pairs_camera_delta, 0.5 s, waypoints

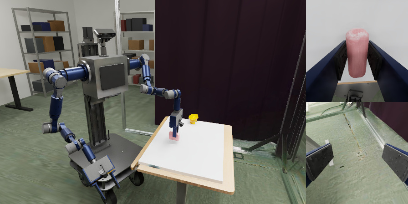R -220 466 1004, 56 80 -21, -66 28 -69, 86. L 159 229 1369, -1 94 35, -42 31 -85, 30. Base. Camera 756, 0 -94 -34

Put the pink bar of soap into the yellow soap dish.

R: position x=+0 y=+0 z=+0 | L: position x=+44 y=-73 z=+51 rotation rx=-0.4 ry=-15.6 rz=-5.8 grip=-30 | base forward=+0 left=+0 turn_left=-0.1
